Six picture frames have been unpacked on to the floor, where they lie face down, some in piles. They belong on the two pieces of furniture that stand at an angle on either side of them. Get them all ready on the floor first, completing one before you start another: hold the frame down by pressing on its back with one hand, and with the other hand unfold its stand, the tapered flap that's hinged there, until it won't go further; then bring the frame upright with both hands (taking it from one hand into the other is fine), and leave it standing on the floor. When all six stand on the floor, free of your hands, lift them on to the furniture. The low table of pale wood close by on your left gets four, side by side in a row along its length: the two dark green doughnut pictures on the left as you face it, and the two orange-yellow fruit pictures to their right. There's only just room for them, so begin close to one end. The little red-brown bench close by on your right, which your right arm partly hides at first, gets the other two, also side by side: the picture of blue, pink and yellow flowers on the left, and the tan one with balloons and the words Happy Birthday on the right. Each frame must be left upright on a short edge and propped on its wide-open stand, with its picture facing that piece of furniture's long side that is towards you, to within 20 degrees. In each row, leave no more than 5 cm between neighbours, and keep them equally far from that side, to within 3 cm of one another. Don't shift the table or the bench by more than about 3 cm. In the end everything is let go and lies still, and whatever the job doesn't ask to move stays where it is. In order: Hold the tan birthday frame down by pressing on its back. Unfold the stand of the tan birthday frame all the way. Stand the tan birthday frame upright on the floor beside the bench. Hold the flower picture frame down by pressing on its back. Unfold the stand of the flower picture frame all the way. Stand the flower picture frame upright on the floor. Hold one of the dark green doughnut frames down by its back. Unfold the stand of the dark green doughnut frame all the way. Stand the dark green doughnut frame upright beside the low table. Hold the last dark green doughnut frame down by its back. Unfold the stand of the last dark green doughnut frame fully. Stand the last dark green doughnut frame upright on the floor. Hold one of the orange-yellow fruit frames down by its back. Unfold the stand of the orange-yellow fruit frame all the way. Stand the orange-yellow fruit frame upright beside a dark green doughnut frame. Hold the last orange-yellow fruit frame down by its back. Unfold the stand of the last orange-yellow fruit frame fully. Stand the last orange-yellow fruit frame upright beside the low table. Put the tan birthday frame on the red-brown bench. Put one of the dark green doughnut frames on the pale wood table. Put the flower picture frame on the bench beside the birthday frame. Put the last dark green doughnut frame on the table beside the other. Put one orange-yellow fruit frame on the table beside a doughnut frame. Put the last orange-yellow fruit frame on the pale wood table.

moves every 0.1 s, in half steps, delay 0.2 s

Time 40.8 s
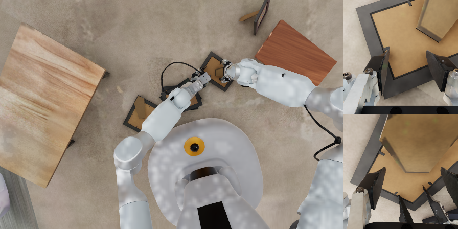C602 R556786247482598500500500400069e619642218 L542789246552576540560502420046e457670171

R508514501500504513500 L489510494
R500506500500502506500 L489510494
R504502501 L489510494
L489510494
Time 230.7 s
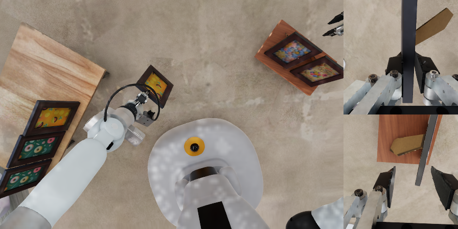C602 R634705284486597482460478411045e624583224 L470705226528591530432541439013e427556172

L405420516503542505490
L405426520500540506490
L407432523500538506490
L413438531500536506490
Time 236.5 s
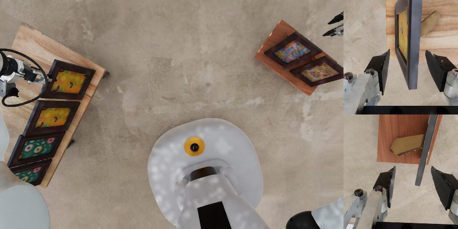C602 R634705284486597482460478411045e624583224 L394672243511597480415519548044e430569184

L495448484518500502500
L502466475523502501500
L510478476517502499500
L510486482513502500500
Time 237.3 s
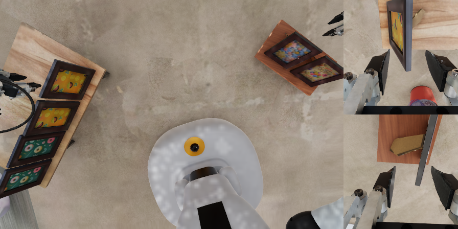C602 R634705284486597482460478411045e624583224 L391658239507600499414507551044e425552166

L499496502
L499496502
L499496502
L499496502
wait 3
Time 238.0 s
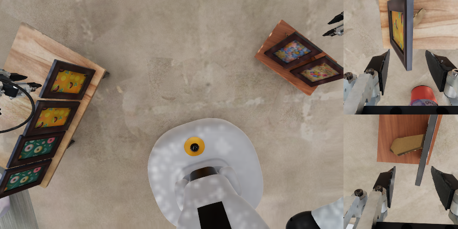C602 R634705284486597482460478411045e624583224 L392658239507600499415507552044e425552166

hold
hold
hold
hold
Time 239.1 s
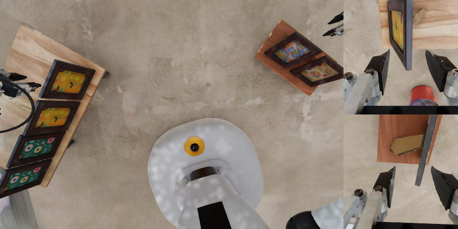C602 R634705284486597482460478411045e624583224 L392657239507600499415507552044e425551166

done
